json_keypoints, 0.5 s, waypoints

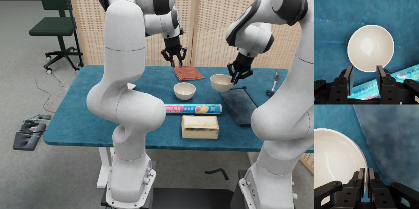R 494 -176 160, 1 19 -98, -20 -96 -19, 5. L 545 116 206, -3 -23 -97, -15 -96 23, 30. Camera -572 82 821, 78 9 -62, 12 -99 0
{"right": {"points": [493.0, -198.4, 277.6, 497.0, -163.7, 162.1, 492.0, -187.6, 157.4]}, "left": {"points": [549.1, 143.7, 322.3, 541.8, 92.2, 211.4, 549.0, 139.9, 199.9]}}

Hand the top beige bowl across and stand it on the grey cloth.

{"right": {"points": [473.9, -327.2, 233.4, 481.6, -292.9, 118.3, 478.2, -312.1, 114.1]}, "left": {"points": [555.3, 158.0, 249.5, 547.0, 109.2, 137.4, 555.2, 157.0, 127.0]}}
